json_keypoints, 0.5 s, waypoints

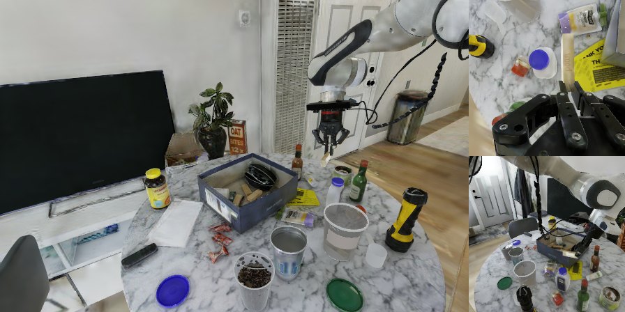R 568 -226 210, -24 34 -91, 97 18 -19, 15. Camera 229 528 591, 68 -58 -45, -66 -75 -5
{"arm": {"points": [597.4, -267.0, 318.6, 551.7, -229.2, 212.8, 585.0, -222.9, 206.3]}}

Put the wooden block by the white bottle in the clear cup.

{"arm": {"points": [421.2, -46.6, 344.0, 407.0, -60.2, 225.2, 427.5, -60.1, 224.5]}}
